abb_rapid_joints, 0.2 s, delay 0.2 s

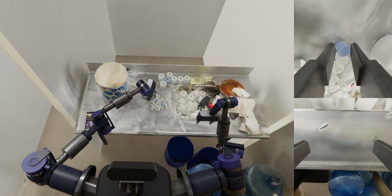R joints 125 -59 -75 -106 31 143 10, 424 -467 182, 5 2 -100, 2 -100 -1, 90. L joints 14 107 -33 -25 -50 63 -120, 686 -104 150, 31 -36 -88, 85 -31 43, 21. Camera -105 -38 1377, 52 0 -85, 2 -100 2
T_ROB_R: MoveAbsJ [125.3,-59.3,-75.0,-106.0,31.3,143.3,9.9], vmax, fine, tool0;
T_ROB_R: g_MoveTo 89.6;
T_ROB_L: MoveAbsJ [13.6,107.1,-33.5,-24.7,-50.0,62.6,-120.1], vmax, fine, tool0;
T_ROB_L: g_MoveTo 20.8;

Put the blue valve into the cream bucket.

T_ROB_R: MoveAbsJ [124.9,-59.2,-74.8,-106.3,31.4,143.3,9.9], vmax, fine, tool0;
T_ROB_L: MoveAbsJ [8.2,105.0,-33.6,-26.4,-52.0,71.1,-114.1], vmax, fine, tool0;
T_ROB_L: g_MoveTo 9.8;
